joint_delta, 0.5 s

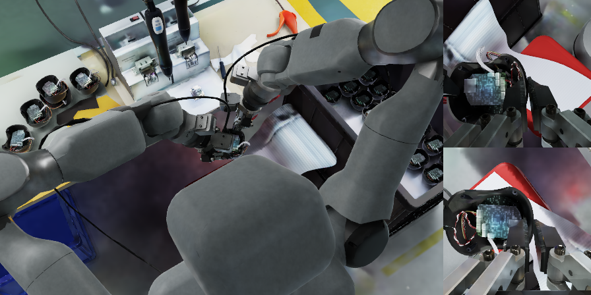R joints -87 -59 28 116 104 -19 -23, 409 -238 88, 16 21 -96, 78 -62 0, 10. L joints -42 -77 81 -96 -51 15 44, 348 -185 82, -16 -48 -86, -75 63 -21, 4. Camera -74 93 1089, 40 -24 -88, -51 -86 0

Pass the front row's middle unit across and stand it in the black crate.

R501502500502502500507490 L500500500500501501500496
